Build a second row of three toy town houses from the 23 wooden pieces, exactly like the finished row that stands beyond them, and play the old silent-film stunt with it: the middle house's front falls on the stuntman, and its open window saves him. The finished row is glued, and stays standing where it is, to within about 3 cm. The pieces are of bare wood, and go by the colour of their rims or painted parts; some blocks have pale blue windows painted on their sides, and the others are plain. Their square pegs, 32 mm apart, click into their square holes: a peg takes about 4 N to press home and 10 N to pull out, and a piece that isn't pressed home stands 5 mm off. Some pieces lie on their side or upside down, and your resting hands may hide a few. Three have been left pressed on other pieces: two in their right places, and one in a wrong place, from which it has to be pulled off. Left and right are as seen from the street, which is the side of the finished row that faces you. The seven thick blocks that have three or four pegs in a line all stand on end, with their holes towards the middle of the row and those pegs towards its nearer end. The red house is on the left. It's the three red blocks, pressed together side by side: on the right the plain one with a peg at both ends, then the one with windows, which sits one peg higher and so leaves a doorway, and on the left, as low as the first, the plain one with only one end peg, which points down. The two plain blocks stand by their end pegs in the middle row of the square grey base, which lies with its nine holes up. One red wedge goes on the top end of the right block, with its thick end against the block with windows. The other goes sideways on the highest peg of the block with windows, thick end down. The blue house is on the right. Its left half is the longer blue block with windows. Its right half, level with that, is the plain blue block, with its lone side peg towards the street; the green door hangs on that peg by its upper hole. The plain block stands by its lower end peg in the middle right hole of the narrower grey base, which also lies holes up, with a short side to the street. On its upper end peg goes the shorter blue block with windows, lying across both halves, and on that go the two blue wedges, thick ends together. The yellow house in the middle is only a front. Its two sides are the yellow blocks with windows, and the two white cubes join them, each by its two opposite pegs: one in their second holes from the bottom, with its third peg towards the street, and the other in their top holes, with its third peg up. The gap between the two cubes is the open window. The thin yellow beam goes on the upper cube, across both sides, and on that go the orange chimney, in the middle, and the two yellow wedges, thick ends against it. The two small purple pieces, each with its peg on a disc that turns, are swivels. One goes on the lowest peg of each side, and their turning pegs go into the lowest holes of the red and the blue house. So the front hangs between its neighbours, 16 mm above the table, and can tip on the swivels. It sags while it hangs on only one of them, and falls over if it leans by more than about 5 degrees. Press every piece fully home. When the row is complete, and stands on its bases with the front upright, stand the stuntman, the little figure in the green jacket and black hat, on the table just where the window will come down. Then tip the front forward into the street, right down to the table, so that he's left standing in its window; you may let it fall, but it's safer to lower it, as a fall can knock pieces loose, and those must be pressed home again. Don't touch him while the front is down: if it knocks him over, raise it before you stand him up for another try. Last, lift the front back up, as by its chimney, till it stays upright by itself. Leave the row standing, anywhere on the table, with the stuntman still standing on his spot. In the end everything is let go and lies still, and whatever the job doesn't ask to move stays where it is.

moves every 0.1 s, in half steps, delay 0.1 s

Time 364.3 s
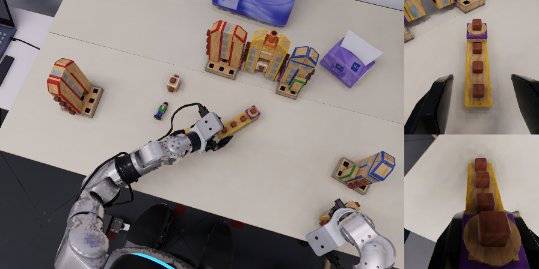C573 R578694256524596513444503583031e558641209 L514697315574549547553501415055e440674273

R498512501
R498508501500500500519
R498506501500500500519
R497504499500500500515
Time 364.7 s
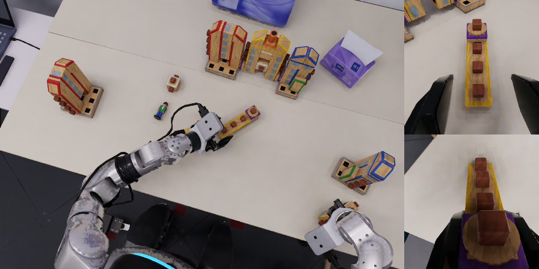C573 R579695256524596513445502583040e558642209 L514697315574549547553501415055e440674273

hold
hold
hold
hold
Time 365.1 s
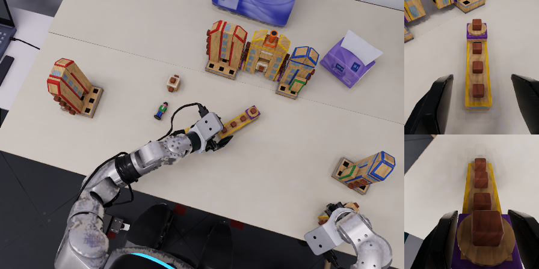C573 R578696256524596513445502583048e558642209 L514697315574549547553501415055e440674273

R496488497
R496476497
R491452495
R485434496
R488452497
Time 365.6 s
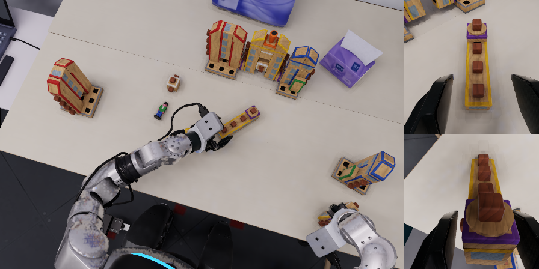C573 R578690255526596513445504583048e558640208 L514697315574549547553501415055e440674273

R489480501
R494498501
R496498502
R496498502
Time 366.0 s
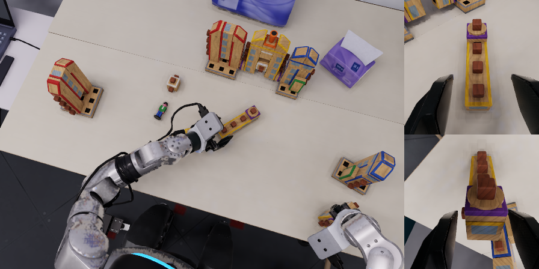C573 R577686255525596513444503583048e558638207 L514697315574549547553501415055e440674273

R496498502
hold
hold
hold
hold
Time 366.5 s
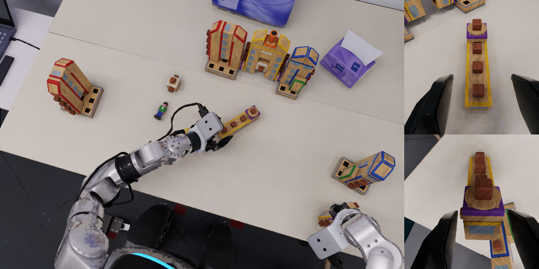C573 R577686255524596513444503583048e558638207 L514697315574549547553501415055e440674273

L511522508499498503500
L521544516
L528560526
L527562529500498504500
L523550524
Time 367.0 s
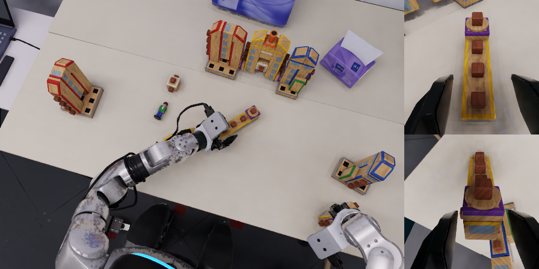C573 R577686255524596513444503583048e558638207 L518704318573549547554500416055e445674273

L516542519
L507526510502500504460
L504514505502500504460
L502506499503502501460
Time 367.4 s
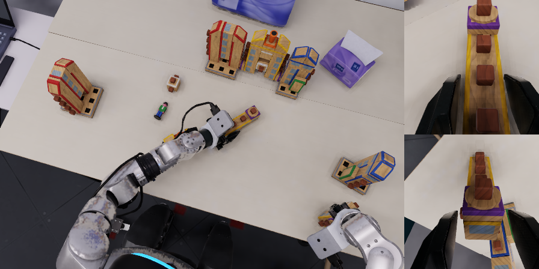C573 R577686255524596513444503583048e558638207 L521709321572550547555500416036e450674273

L502504499503502501469
L501504497501502502469
L499504498501500502469
L501496497
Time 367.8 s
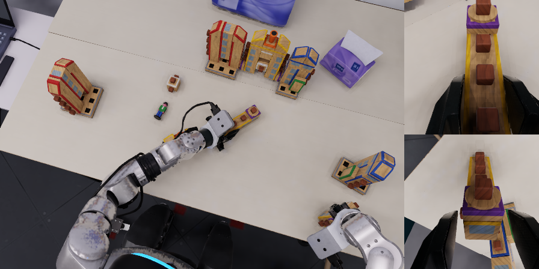C573 R577686255524596513444503583048e558638207 L521709321573550547554501416031e450674274

L501488497
L501476497
L502462499
L492442488498508496490
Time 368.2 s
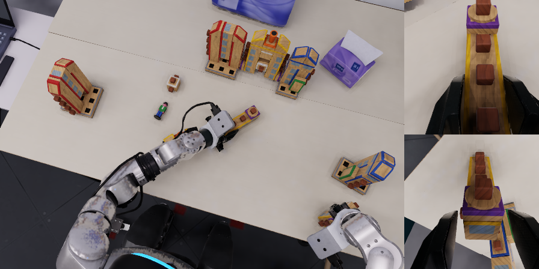C573 R577686255524596513444503583048e558638207 L520708321571552548554503416031e449673274

L480428477498516496490
L479430470500520496490
L474440457497522495490
L466444452496522495490
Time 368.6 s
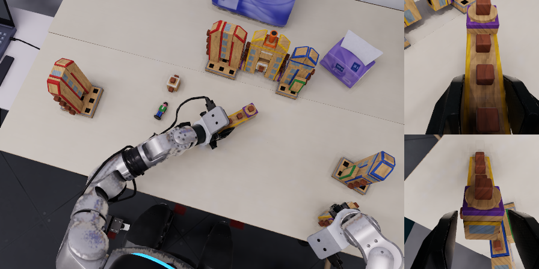C573 R577686255524596513444503583048e558638207 L516698318575551542547504412031e442671276

L458440451496524495490
L474452461497518495490
L469460459497518495490
L459464453497520495490
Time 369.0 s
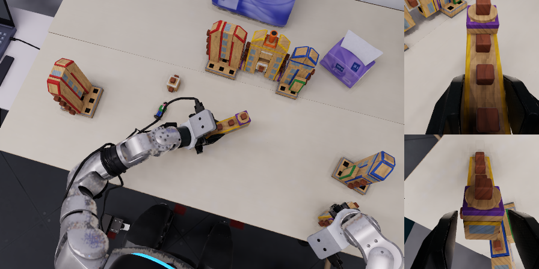C573 R577686255524596513444503583048e558638207 L509690311579551532536503407031e433667277

L446460449498522496490
L466466459497518495490
L465484459497518495490e457496476
Re499490503 L456500455497520495490e448498463
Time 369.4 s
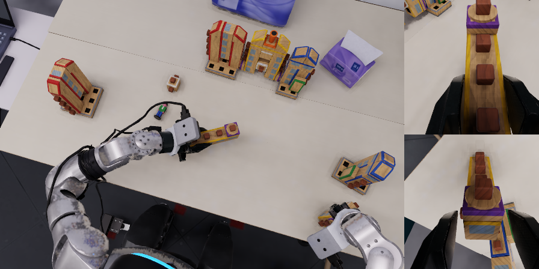C573 R577686255524596513444503583048e558637207 L501686303583552522525501403031e423664274

Re499490503 L441506453502522495490
L462494472506516495490
R499504498 L469504473505516493490
L464522468504518494490
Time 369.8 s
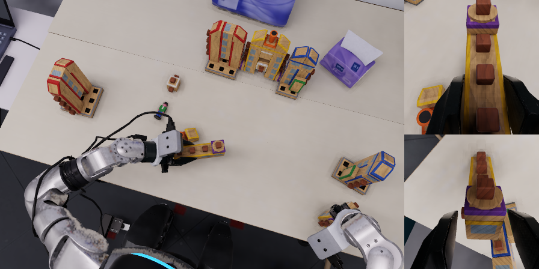C573 R577686255525596513445503583048e558637207 L493689295585551511514499401031e414663267

L450538462503520496490
L465522479505514497490
L466526481505514497490
L462536476504518498490
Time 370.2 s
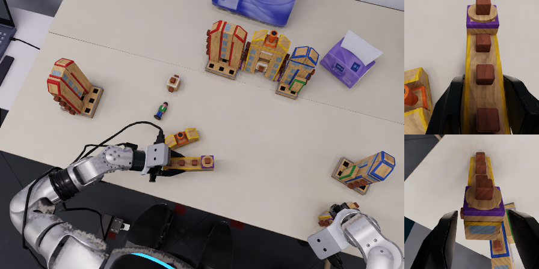C573 R577686255524596513444503583048e558636207 L486695289587550502503499400031e409662261

L456542475502518499490
L466544481502516499490
L474550484502514499490
L482544491500508500490
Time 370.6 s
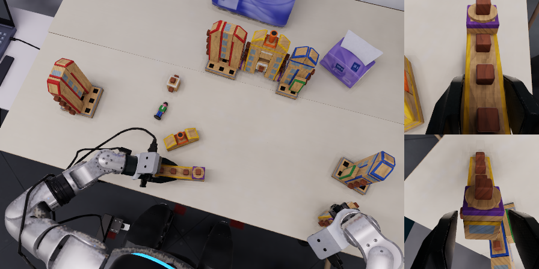C573 R577686255524596513444503583048e558636207 L480702285587549493492500400031e407663258

L487536495
R480494496499504507500 L491524500
R461488493497506512500 L494518501
R437494489495510518507 L496512500
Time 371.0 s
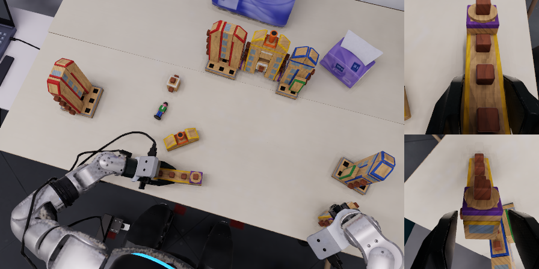C573 R575685255523597513445502584048e558636207 L479708284587549490489500401031e409666257

R421502489494512521507 L496508500
R420508488494512521500 L496506500
R420510486494514523500 L496504502500498500519
R417510485494514523500 L496502502500498500519
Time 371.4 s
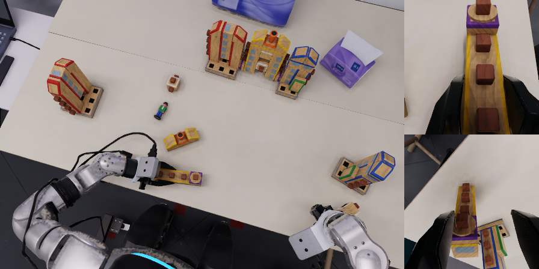C573 R563685253512599510451498587054e558634204 L479709283586549490489500401032e409667257

R414510484494514523500 L496500502498498501515
R441508489494510516500 L496502500
R439510490494510516500 L496502500
R430512490493512517500e501494506 L496502500
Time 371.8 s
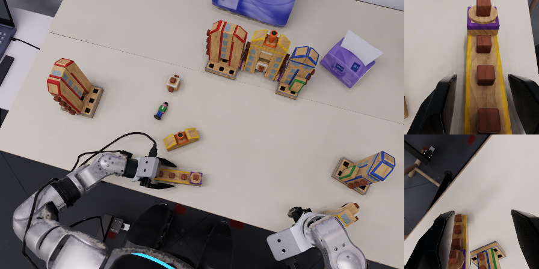C573 R550685252501600507458494590054e557634203 L479709284586549490489500401049e409667257

R414512489493514521500e501496511 L496502500
R439512490494510516500
R439516490491510518500
R430514499494510519500
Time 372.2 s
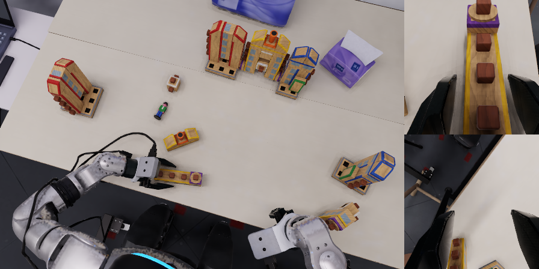C573 R539686251492600505464493593054e558633205 L479709284586550491489500401049e409667256

R416514501493514521500
R442510500495512513500
R445508505494512514500 L494494501
R435510512494512516500 L489488501
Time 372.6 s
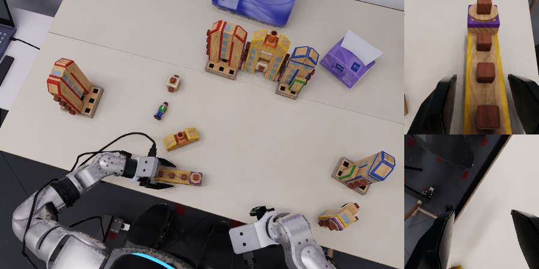C573 R526688252481598503472492596054e558637210 L478709284586550491490500401049e409666256

R425512515494512521500 L488482499
R448510508495510513500 L495482498
R459508511495510512500 L493480499
R463506516495508509500 L489480501
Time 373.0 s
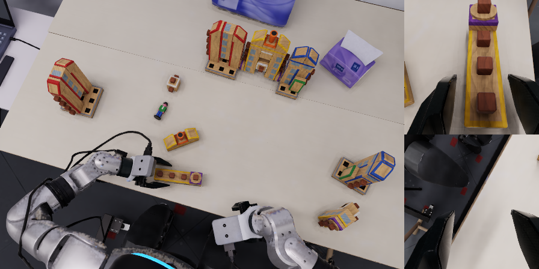C573 R515689254471596502478491597054e558641218 L476707284586551491490499400049e407664256

R463506516495508509500e491510536 L489478501
R473506513497508508500 L493480499
R478508509496506506500 L496482500e495498494
R479506508496504506500 L496484500
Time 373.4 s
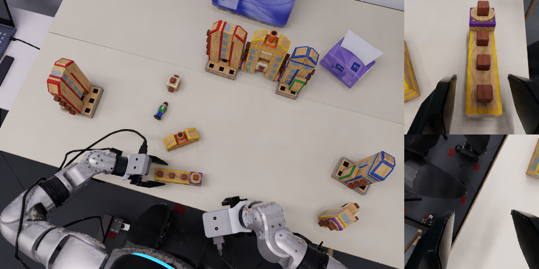C573 R509690257466594502482492598054e556643223 L473705284586551491490499400049e405662256

R482506509 L496486502
R484504508500502504500 L496490500
R484504508500502504500 L496490500
R484502508 L497490499
